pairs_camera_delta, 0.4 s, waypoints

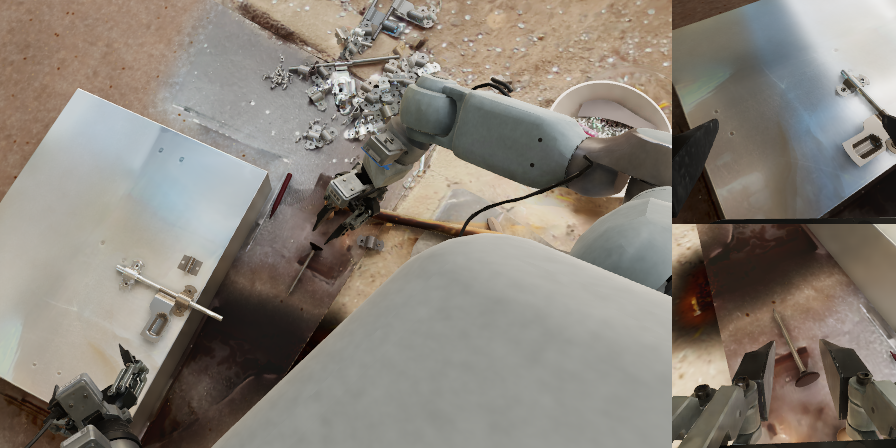R -23 17 1139, -57 64 52, -64 -74 21, 31. L -358 204 953, -46 -45 77, 82 -55 17, 101. Camera 1200, 0 -32 -95

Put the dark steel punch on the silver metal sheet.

R: position x=-28 y=+32 z=+52 rotation rx=+0.8 ry=-2.9 rz=-20.2 grip=-1
